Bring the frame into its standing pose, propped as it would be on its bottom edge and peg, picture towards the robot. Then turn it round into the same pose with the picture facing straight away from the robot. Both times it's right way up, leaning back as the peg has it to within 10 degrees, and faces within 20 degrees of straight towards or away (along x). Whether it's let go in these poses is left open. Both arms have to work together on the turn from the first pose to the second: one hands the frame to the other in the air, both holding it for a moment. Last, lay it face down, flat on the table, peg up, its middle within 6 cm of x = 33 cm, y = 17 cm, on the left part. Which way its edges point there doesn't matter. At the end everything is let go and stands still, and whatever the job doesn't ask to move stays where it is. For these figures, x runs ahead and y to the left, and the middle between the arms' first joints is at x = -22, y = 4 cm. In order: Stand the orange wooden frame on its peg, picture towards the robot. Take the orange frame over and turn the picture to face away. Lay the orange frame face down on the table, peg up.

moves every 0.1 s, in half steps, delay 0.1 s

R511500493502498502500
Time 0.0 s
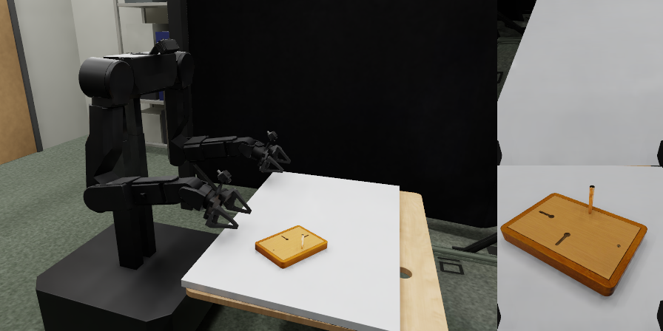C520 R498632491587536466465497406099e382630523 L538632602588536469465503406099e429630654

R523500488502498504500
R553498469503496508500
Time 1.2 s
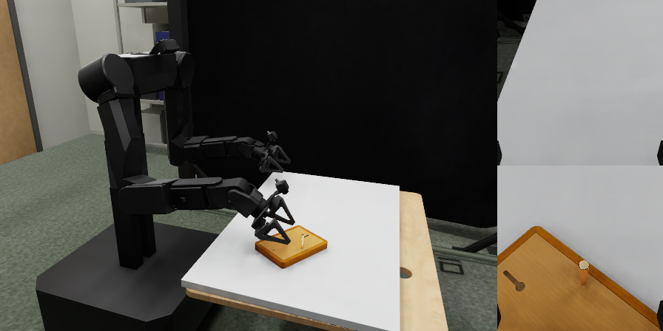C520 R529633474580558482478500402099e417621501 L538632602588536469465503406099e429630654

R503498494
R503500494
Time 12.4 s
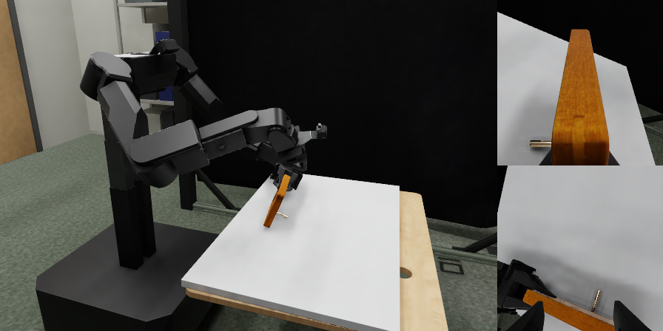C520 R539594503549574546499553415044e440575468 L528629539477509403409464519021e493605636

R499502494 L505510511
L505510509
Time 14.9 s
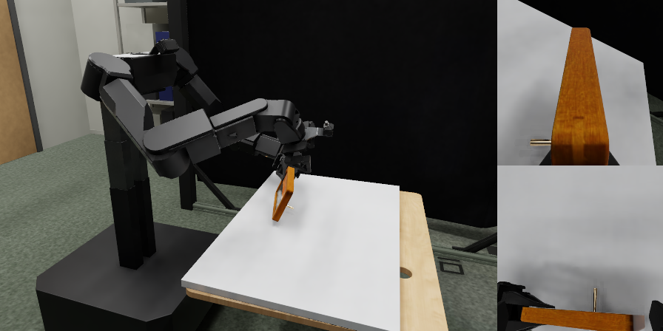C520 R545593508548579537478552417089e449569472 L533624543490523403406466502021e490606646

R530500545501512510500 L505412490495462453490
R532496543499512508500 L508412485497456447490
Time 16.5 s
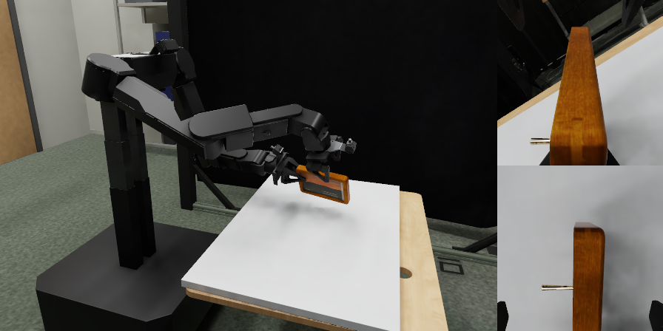C520 R565608526543586527453547425089e471567497 L549620541587513453453549427021e468623630

R500510520 L501454486490502495490
R500510520 L499464490490502497490
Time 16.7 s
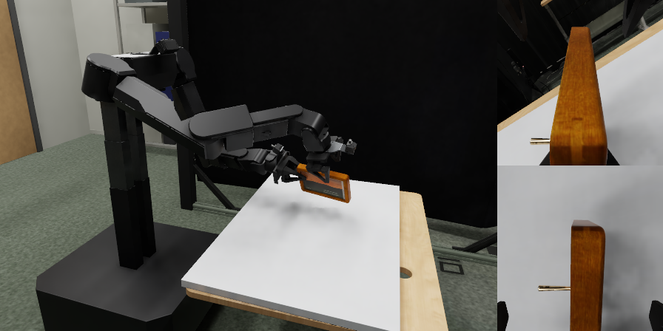C520 R565609526543586527453547425089e471567497 L549617541587512452453549427021e468622629

R500510520 L499480494
R500508516 L498492498
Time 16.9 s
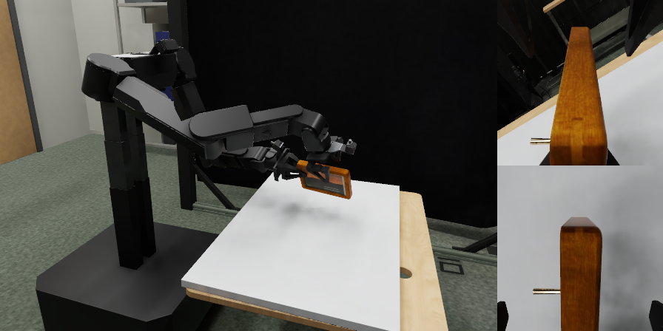C520 R565609527543586527453547425089e471568498 L549615540587510451453548426021e469622629

R499506508 L500496498
hold
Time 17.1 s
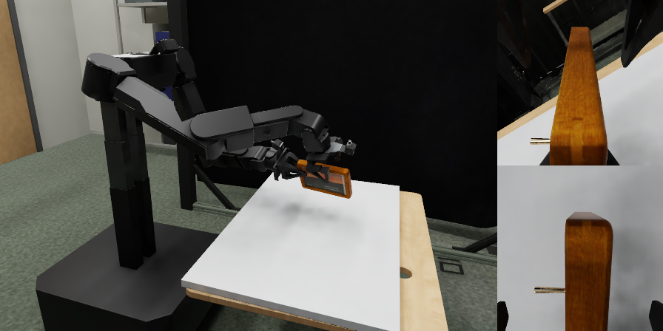C520 R565610528543586528453547425089e471568499 L549614540587510451453547426021e469622629

hold
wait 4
R500500500500500500460
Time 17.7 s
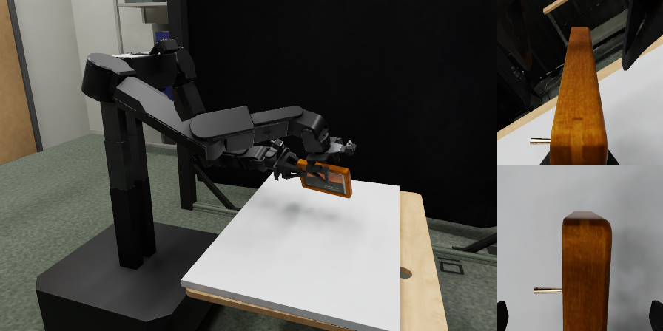C520 R565610528542586528453547425089e471568499 L549614539587509451453547426021e469622629

R500500500500500500460
R500500500500500500460
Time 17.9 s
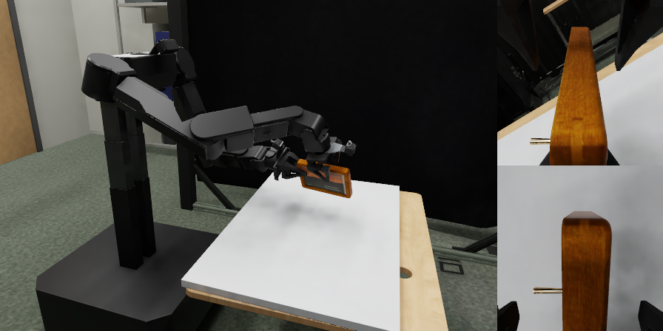C520 R565610528542586528453547425065e471568499 L549614539587509451453547426021e469622629

R500500500500500500460
R500500502500500500461
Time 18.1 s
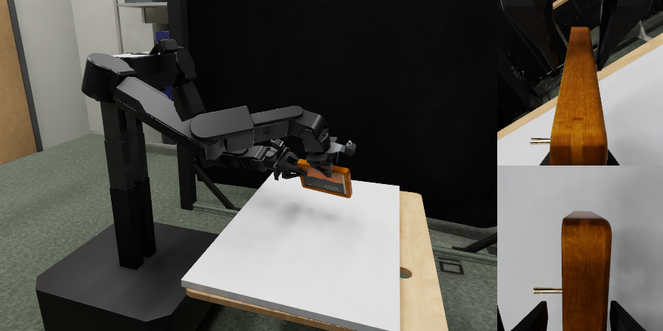C520 R565610528542586527453547425031e471568499 L549614540587509451453547425021e469622629

R500500502500500500477
R500498502500500500479
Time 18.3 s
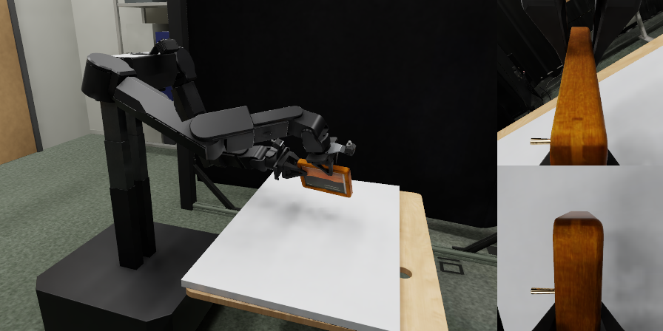C520 R565610528542586527453547425021e471568499 L549614540587509451453547425021e469622629

R500498502500500500479
R500498502500500500480
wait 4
L498500500500500500540
L498500500500500500540
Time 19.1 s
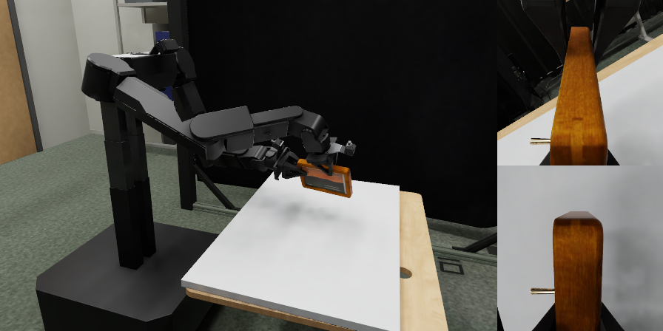C520 R565610528542586527452547426021e471568499 L549614540587509451453547425024e469622629

L485500509502500500540
L472510519504498500540
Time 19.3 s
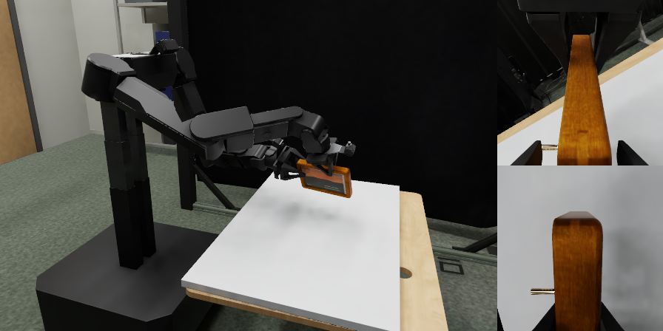C520 R565611528542586527452547426021e471569499 L549612539587508451453546425054e469622628

L452510535502500502528
R502498502 L435524548504500504515
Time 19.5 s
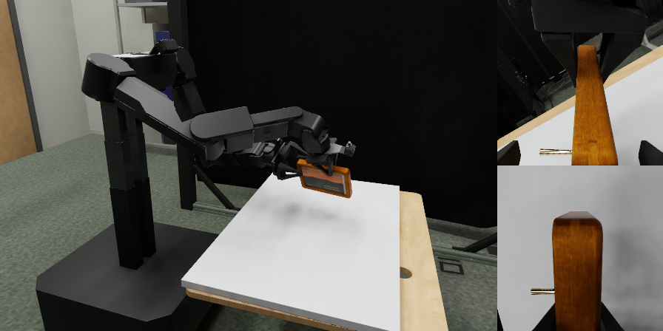C520 R565611528542586527452547426021e471569499 L547609540587507451454546424081e467623630

R501498508494490497490 L445526569501502508500
R501498514488480497490 L458522576499502512500
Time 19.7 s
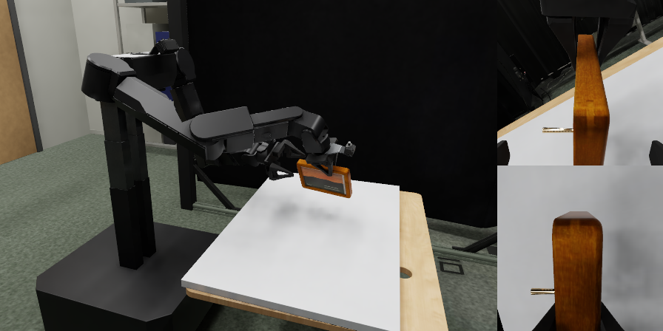C520 R565611528542586528453547425021e471569499 L541610545586508450452545424089e463625635

R498498524478466496490 L479524606496502520500
R501490532471454491490 L489528628491502527500
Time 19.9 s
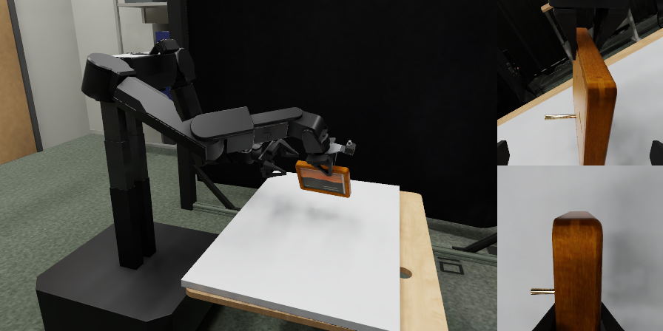C520 R564612530540587527461543419021e471568499 L537612551584512448447540425089e460626642

R500482542463444488490 L496528652493498527500
R497480550461438486490 L492528654493500529500
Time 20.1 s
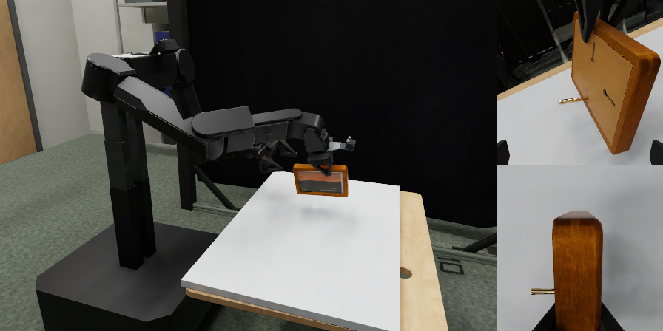C520 R564612534538589525478535409021e472567500 L536614563582519445442529424089e457625653

R492484556459436486490 L490528654493502527500
R487490553459436488490 L492530656495500528500
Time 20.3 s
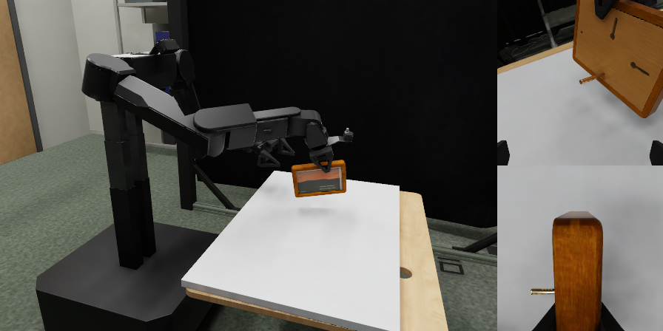C520 R563612539537591521501522402021e473564500 L535616576578525442437518424089e453622665

R482492554461436488490 L494530640497500526500
R483490553461436488490 L496528622498500522500
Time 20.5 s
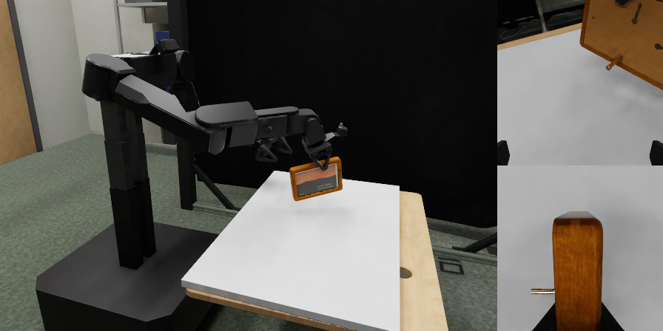C520 R561612544536592516525508403021e474562501 L534618590574530440435508425089e449618677

R481494550459436488490 L497522590500498516500
R479496548459436488490e511478513 L497524566505498513500
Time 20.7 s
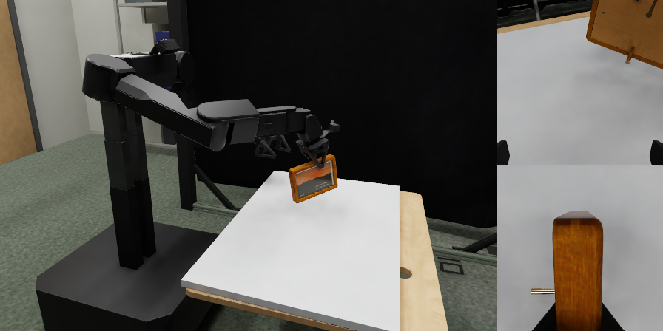C520 R559613549535593512547493412021e475559502 L534618600571533438434501425089e447613685

R475502544463438488490e507484511 L497518534503500506500
R473510544467442489490 L500520524506498503500
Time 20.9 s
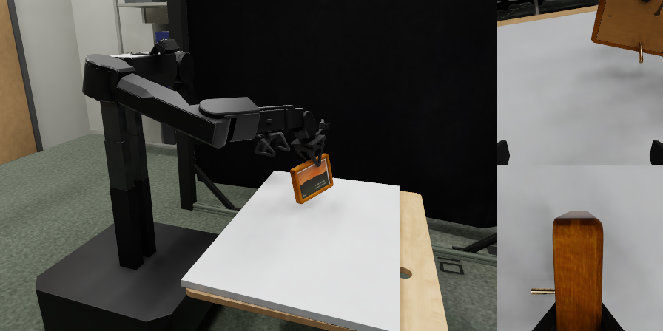C520 R557614553537593507565479427021e477557504 L533619603570534437434499425089e446611688

R479518528471452491490 L498522518506496505500
R486518523479464494490 L498522518506496505500
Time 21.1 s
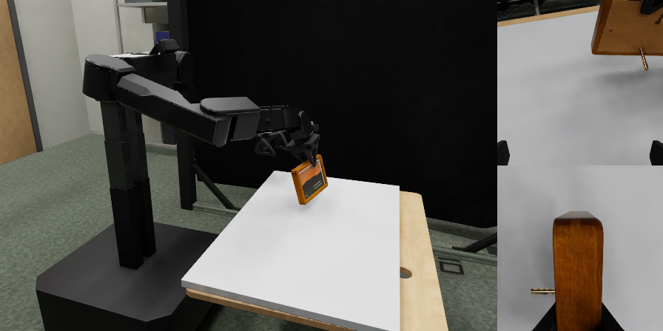C520 R554616557539592504577470444021e477557505 L534618604570534437434499425089e445611689

R495516512486480495490 L496520516506498505500
R498516504492490497490 L496520516506498505500
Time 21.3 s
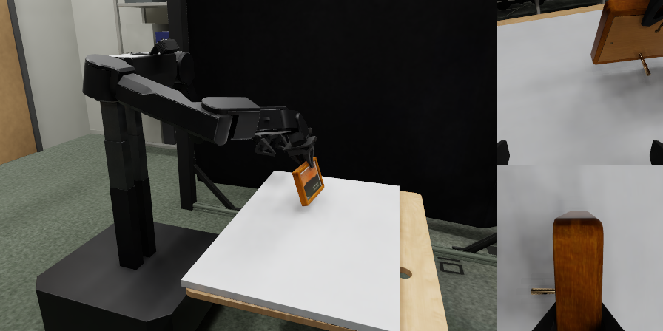C520 R552619559540592502582465455021e478556506 L533619604570535438434499425089e445611689

R500516500 L499514514
R500520498 L501508510
